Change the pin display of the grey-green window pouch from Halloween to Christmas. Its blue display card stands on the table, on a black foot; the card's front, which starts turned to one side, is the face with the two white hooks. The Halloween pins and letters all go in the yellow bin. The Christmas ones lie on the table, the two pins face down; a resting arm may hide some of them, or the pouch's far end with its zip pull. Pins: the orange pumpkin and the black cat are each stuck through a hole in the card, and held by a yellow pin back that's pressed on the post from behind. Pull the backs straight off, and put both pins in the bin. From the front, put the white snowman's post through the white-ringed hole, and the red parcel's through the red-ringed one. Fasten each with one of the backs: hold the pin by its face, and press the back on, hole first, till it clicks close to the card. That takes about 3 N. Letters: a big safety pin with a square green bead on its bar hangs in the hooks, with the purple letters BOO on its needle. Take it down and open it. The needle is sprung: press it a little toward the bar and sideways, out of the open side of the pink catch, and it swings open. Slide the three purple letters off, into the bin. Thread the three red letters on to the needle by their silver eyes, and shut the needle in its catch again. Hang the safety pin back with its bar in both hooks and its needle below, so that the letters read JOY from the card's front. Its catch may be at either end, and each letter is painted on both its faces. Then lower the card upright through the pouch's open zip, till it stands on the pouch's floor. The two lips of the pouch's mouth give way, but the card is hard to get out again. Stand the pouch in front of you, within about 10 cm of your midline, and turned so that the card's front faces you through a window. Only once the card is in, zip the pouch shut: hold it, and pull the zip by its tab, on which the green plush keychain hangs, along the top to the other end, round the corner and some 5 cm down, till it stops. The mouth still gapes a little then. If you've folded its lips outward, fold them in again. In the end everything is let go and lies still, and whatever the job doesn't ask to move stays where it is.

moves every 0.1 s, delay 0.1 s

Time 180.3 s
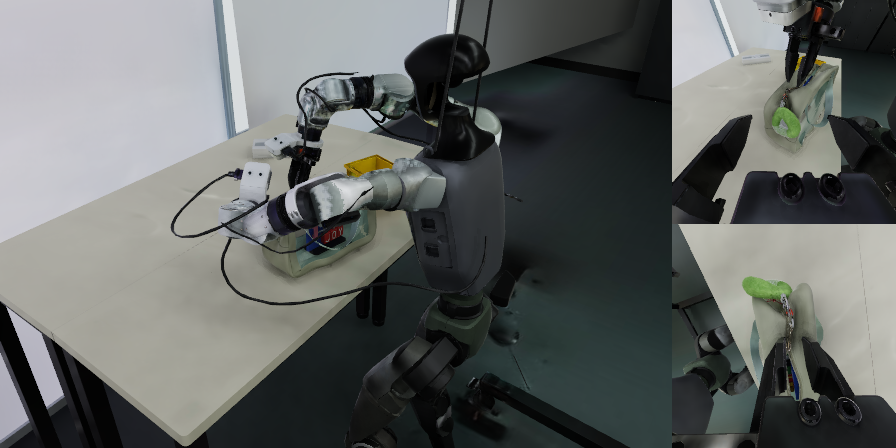C531 R480646528473595483440497580017e531597543 L471640506522535591597500476083e501606450

R500505497
R500506496
R499506496
R499506495
R500505495
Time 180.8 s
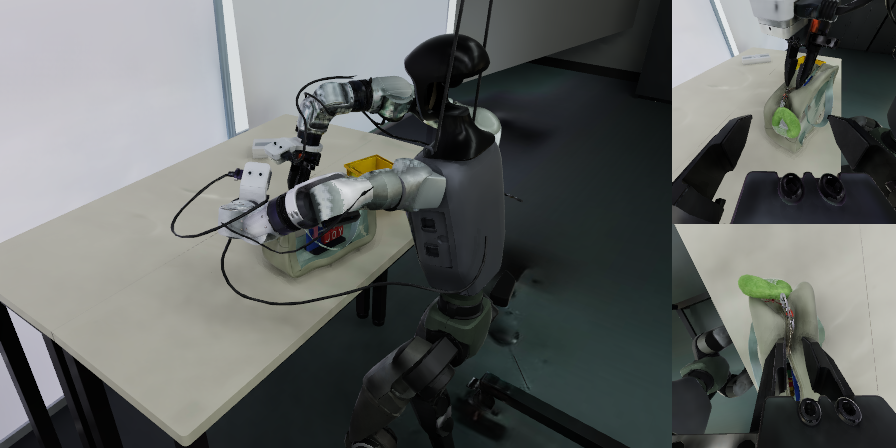C531 R479648528473595484440497580017e531599543 L471640506522535591597500476083e501606450

R501504495
R502504495498499499483
R502504495498499499483
R502504496499500500493
R502504497498500499494
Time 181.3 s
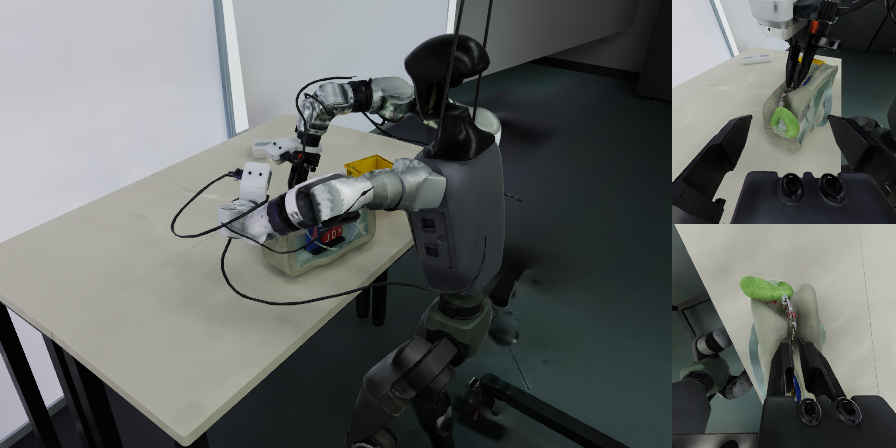C531 R479648527472595483440497580007e531599543 L471640506522535591597500476083e501606450

R502503498498500499494
R502503498
R502503498
R502503498
R502503498
R502503498
R502503497
R502503498
R502503498
R502502498495499504494
R502501499492499510494
R504501495489498513494
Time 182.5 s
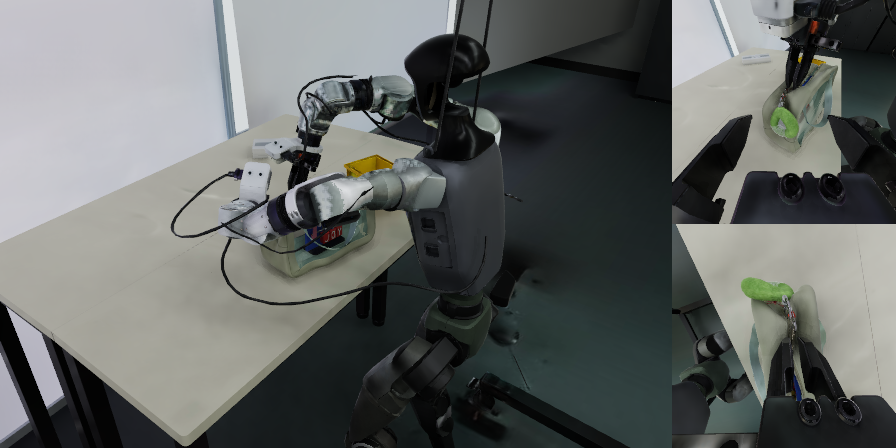C531 R479648528469593479441498580007e532599547 L471640506522535591597500476083e500606451

R503498496490498515494
R504498492490497515494 L502502509496506502500
R502496495490498516494 L504503518492513504500
R503496493489498516494 L504504523489518506500
R503495494489498516494 L503504522488518507500
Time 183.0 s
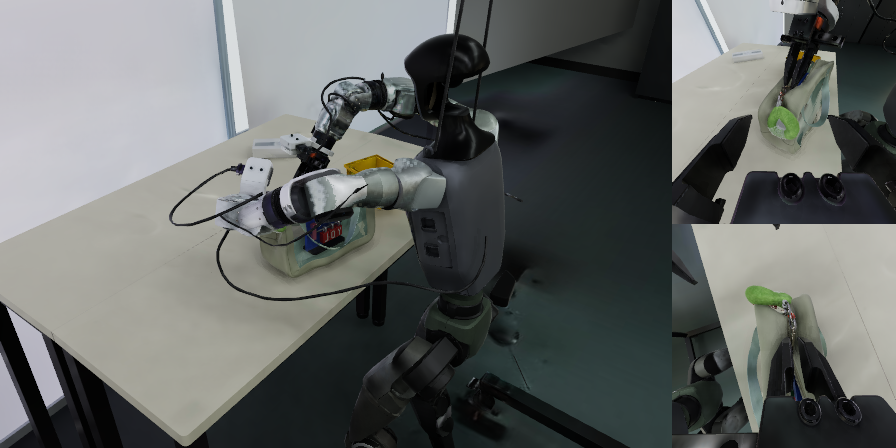C531 R479648529450578464441499581007e539606566 L473641510531540586594500466083e498605454

R503494495489498516494 L502503521488518508500
R502494498490498516494e519528519 L502503522489518508500
R501494497494498512494e511520511 L501502521490516507500
R499493498499499507494 L500501518492513506500
R499495499502500503494 L500502514493511505500
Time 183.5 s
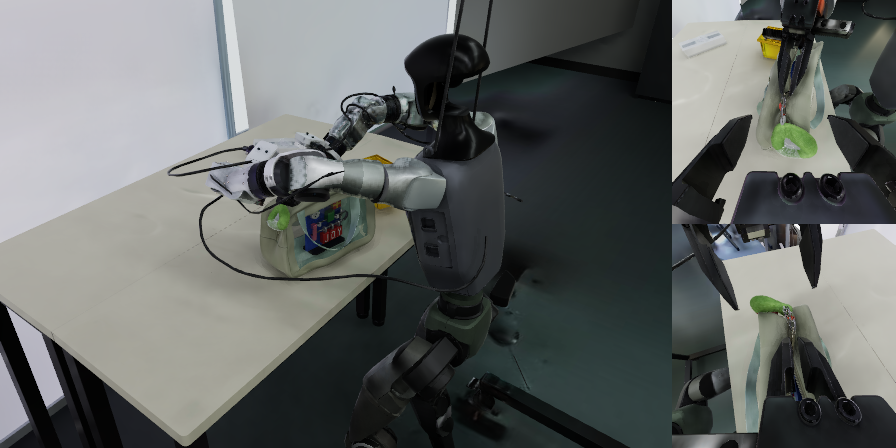C531 R480647528437561452441501580007e546616575 L475643521549557566580500440083e491604468

R499495500 L499500508496506504500
R499495500 L499502504498502502500
R499495500 L501503502
R499495500 L503504504499501501500
R499495499 L504505505
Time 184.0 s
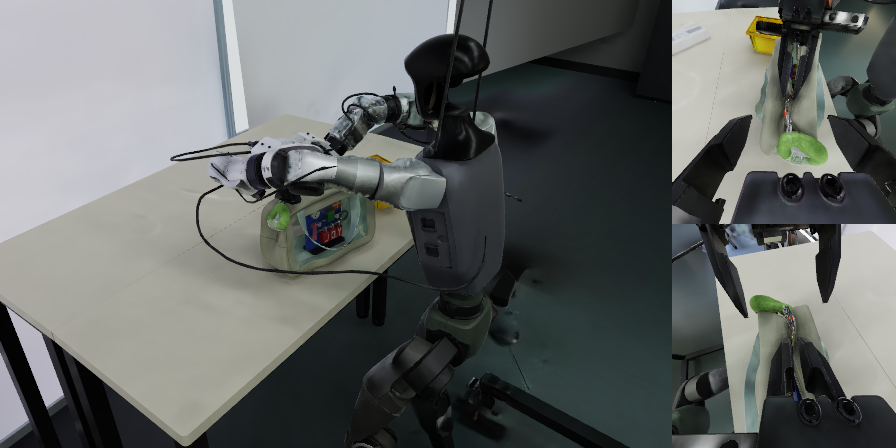C531 R480647529436561454441499581007e546616575 L476645524553562558575499434083e489605474

R499496499 L504505505
R499496499 L504505504499501501500
R499496498 L503504502
R499497499 L501502501
R499497499
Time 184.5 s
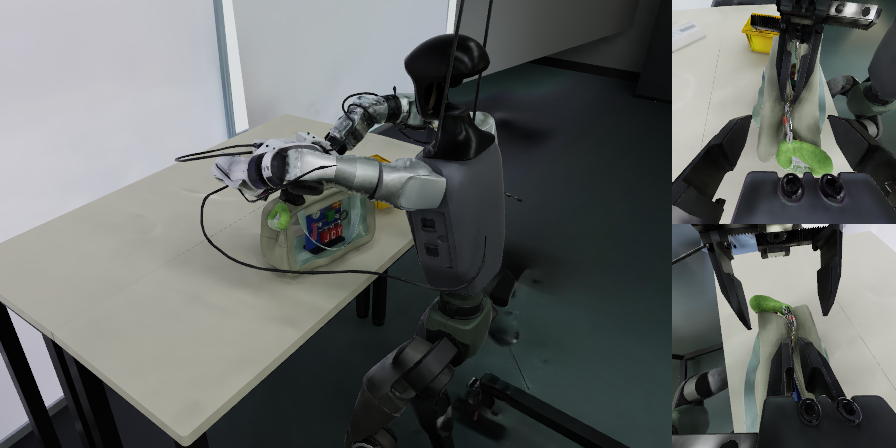C531 R480647529436561454441499581007e546616575 L478647526553562557574499432083e489605474

R499497499
R499497499
R499498499
R499498499
hold
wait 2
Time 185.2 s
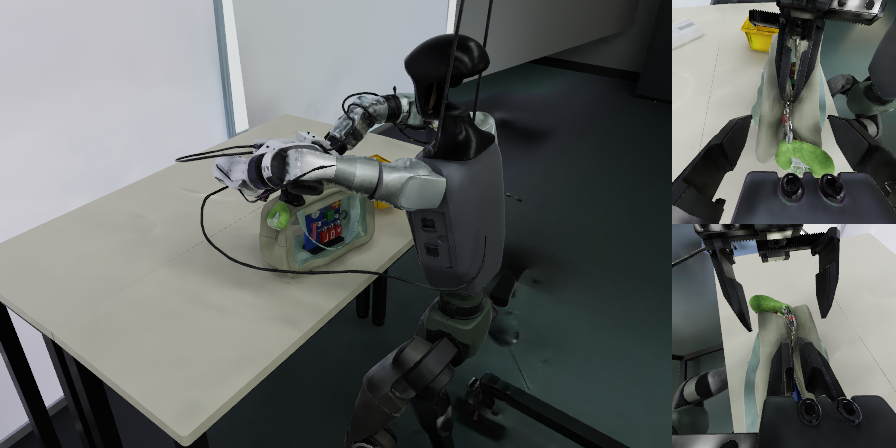C531 R480647529435561454441499581007e546616575 L478647526553563557574499432083e489605474

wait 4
L501506502
L502511503
L503511502
L502510500
L501510499
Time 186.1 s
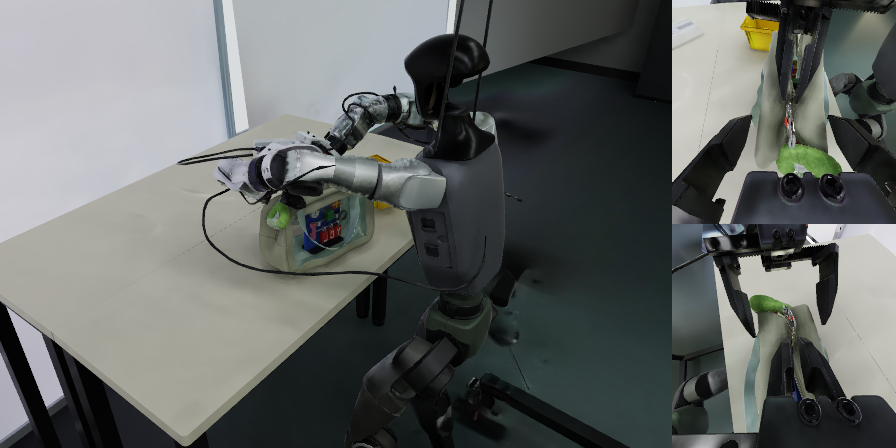C531 R480647529435561454441499581007e546616575 L478649527553563557573500432083e489606475

L500511499
L499508500
L498508500
L498508499
L499508500
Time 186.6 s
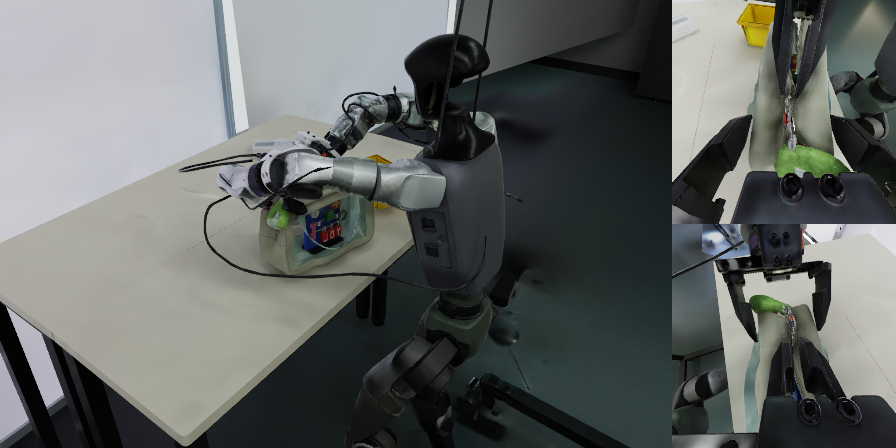C531 R480647528435561454441499581007e546616575 L479653527553563556573499432083e488608476

L499505500
L499503500
L499502499500499500475
L499501499500499500475
L500501498500499500478
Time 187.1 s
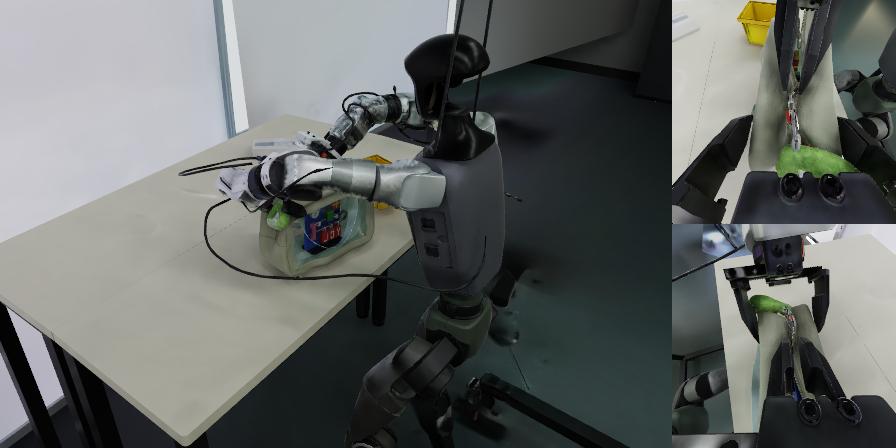C531 R480647528436561454441499581007e546616575 L478654527553563557573500432081e488609476

L500501498499500500478
L500501499499500500478
hold
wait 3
R505502505
R510504509
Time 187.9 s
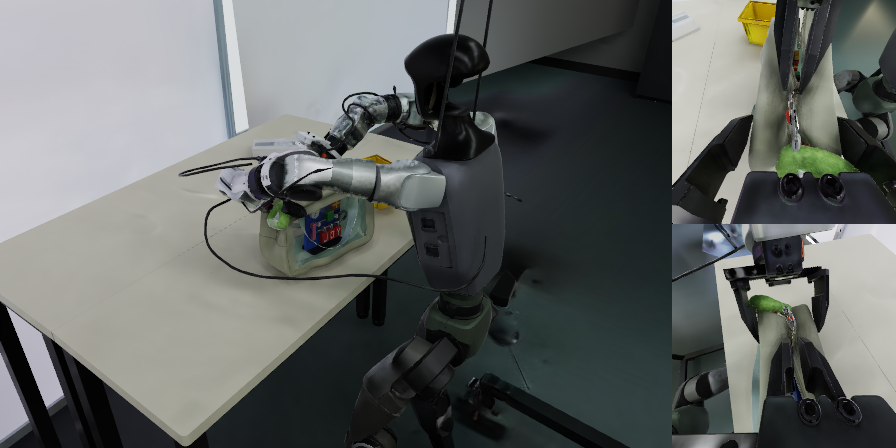C531 R480647528436561454441499581007e547616575 L478654527553563557574500432081e488608476

R517506515
R522508516 L499501498
R524507519 L499501498
R525505518 L499501498
R525505520 L499501498
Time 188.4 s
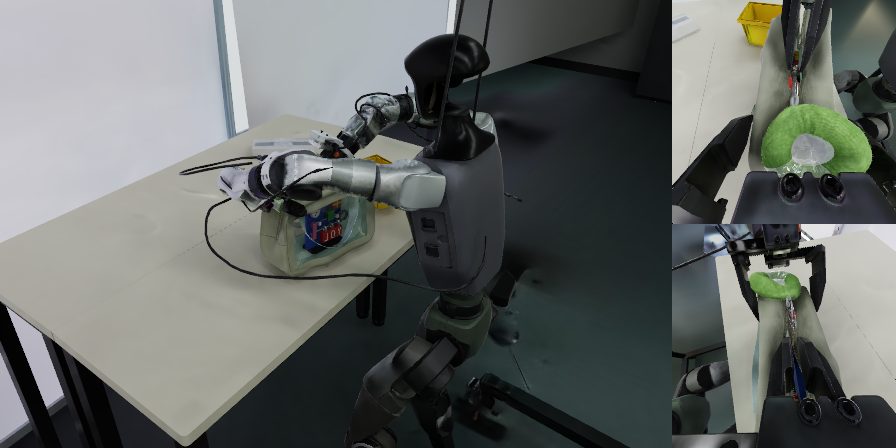C531 R488648535435560453441499581007e555617580 L479654528553563557573500432081e488608476

R525505520 L499501498
R525504520499499501494 L499501498
R525502521498499503494 L499501498
R525498518494499508494 L499501498
R523494517491499514494
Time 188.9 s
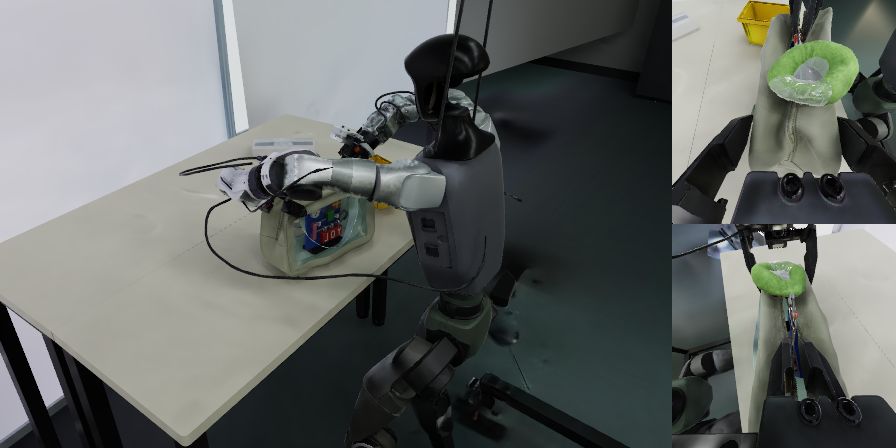C531 R498649544433556451441500581007e570617584 L478654527553563557574500432081e488608476

R521492515490499516494
R520492513490498516494
R520496515490499516494
R520500514490499515494
R514501509493499510494
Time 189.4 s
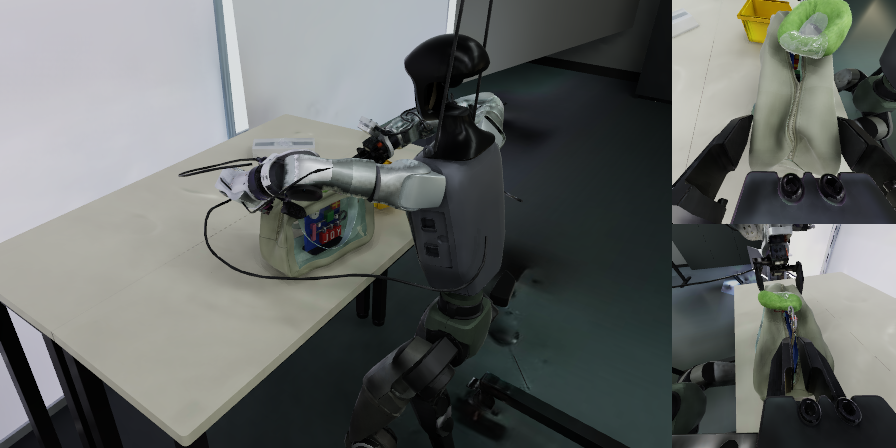C531 R507645551423530444441500581007e586619583 L478655527552564557574499433081e488608476

R510504507495499509494
R510511507495500507494
R510516508494501506494
R508513506496501503494
R507513505497501502494
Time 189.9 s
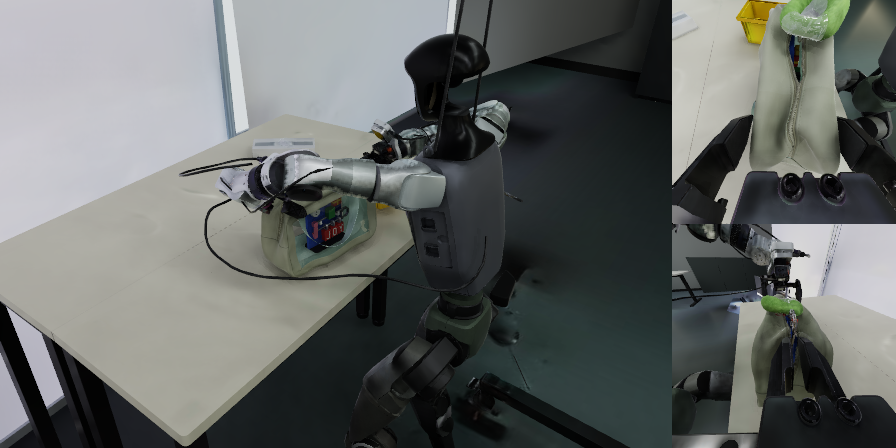C531 R511646553420512441440498580007e590623582 L479655527553563557573500432081e488608476

R507513504496501502494
R507515505496501502494
R508516505496500502494
R508516505496500501494e504517495
R507514504497501500494
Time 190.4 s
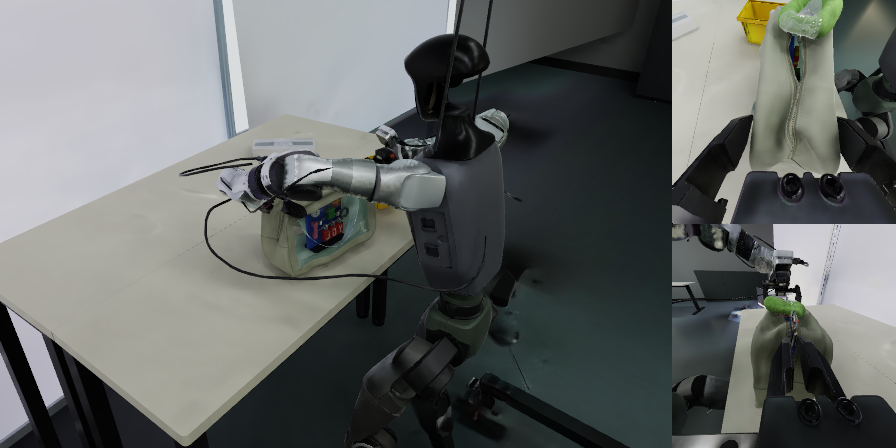C531 R512648555420502440440498580007e590628581 L479655527553563557573500432081e488608476

R505509503
R504507503
R503507502499501497494
R503507502499501497494
R504507502499501497494
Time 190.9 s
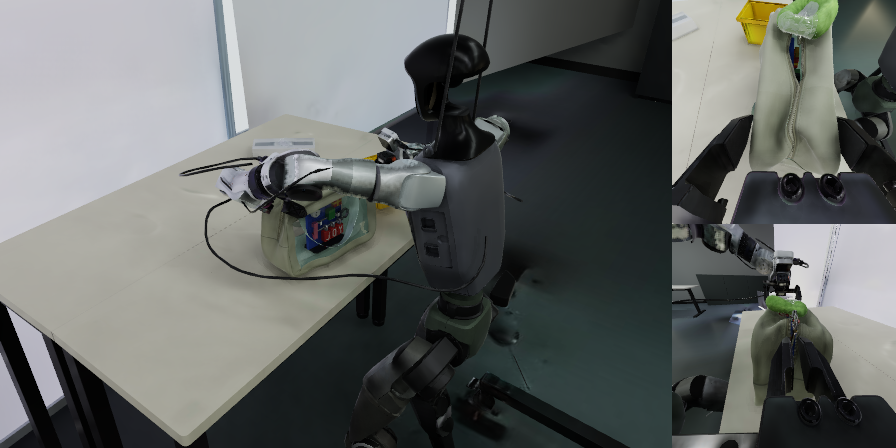C531 R513649555420499440440497580007e590631580 L479655527553563557573500432080e488608476

R504507502499501497494
R503507502499501497494
R503507502499501497494
R504513502498501497494
R505518503498501497494
R506524503499502497494
R508527504500502496494
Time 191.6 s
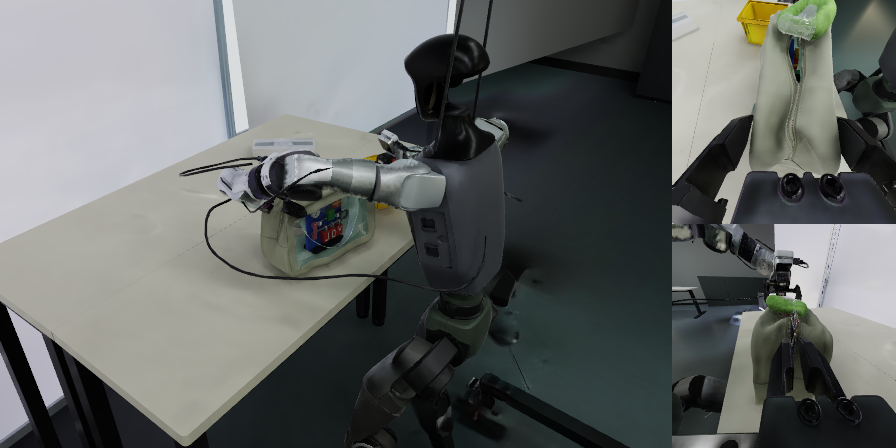C531 R513651555420498439439497580007e590633579 L479655527553563557573500432080e488608476

R509529504500501494494
R509530504500501492494
R508526503500501492494
R507525502501502491494
R507525502501502489494
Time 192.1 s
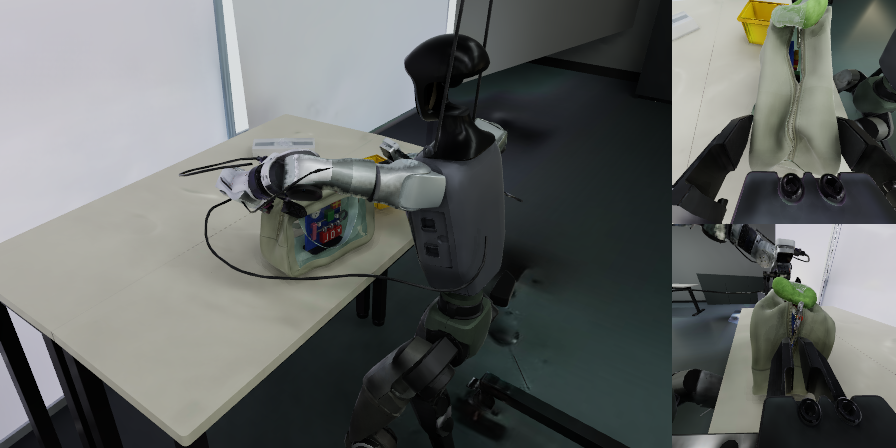C531 R514656556421498439439495579007e589636578 L478655527553563557574500432080e488609476

R507525502502502488494
R507525502502502488494
R508525502502502488494
R508522502501502489494
R508520503500502490494
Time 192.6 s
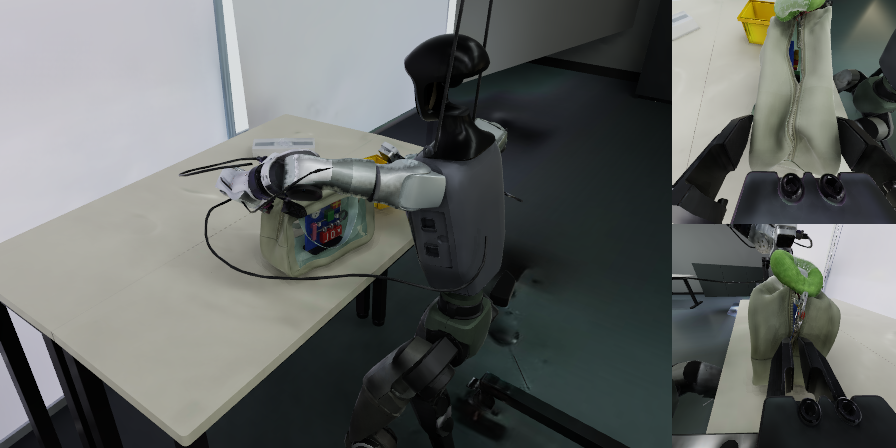C531 R514660556420505440439495579007e589636579 L478655527553563557574500432080e488609476

R508519503500502491494
R508519503500502491494
R508518503500502491494
R508518503500502491494
R508518503499502491494
R508518503499502491494
R508518503499502491494
R508518503499502491494
R508518503499502491494
R509520503500502490494
R509522503501502489494
R509522502501502490494
R509522502500502490494
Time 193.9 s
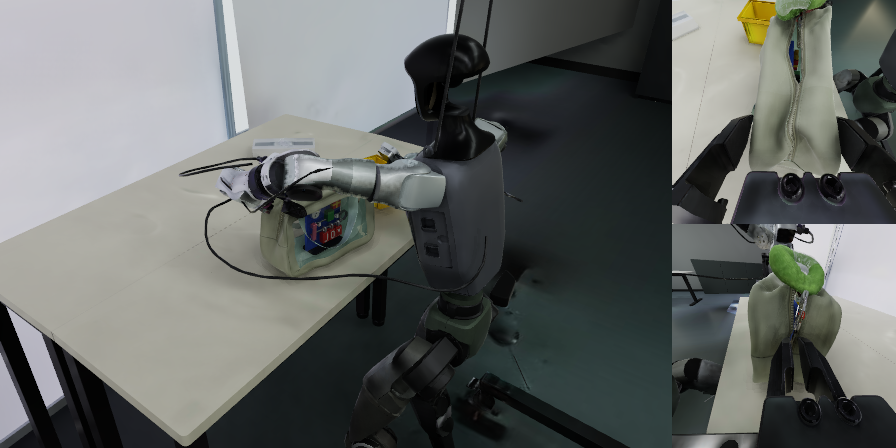C531 R514660556421507439439494579007e589635579 L478655527553563557574500432080e488609476

R509522502500502490494
R509522502499502490494
R509522502499502490494
R509522502499502490494
R509522502499502490494
R509522502499502490494
R509522502499502490494
R509522502499502490494
R509524502500502488494
R509526502501503487494
R509526502501503488494
R509525502500502488494
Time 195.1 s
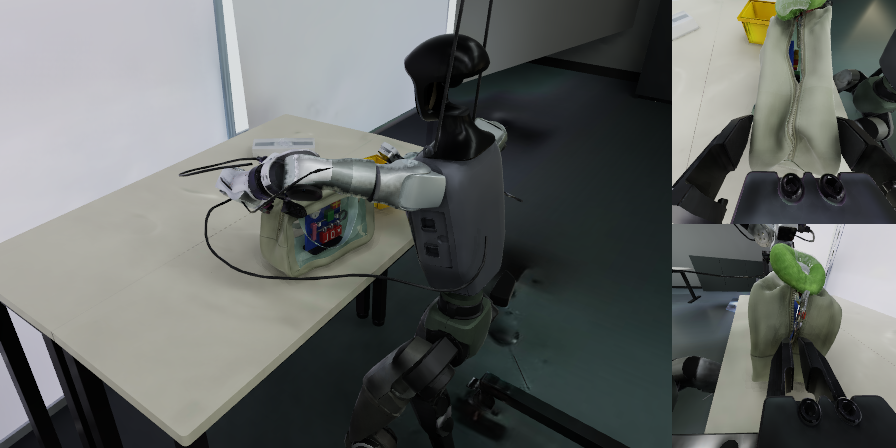C531 R514660557421508440439492579007e589635579 L478655527552563557574500432080e488609476

R509525502499502488494
R510525502499502488494
R510525502499502489494
R510525502499502489494
R510525502499503488494
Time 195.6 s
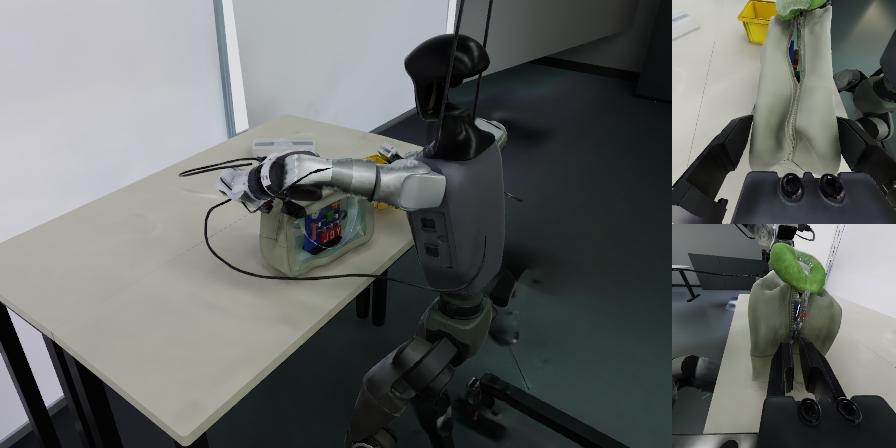C531 R514660557421508440439492579007e589635579 L478655527552563557574500433080e488609476

R510525502499503488494
R510525502499502488494
R510525502499502489494
R510525502499502489494
R506516501499502493494
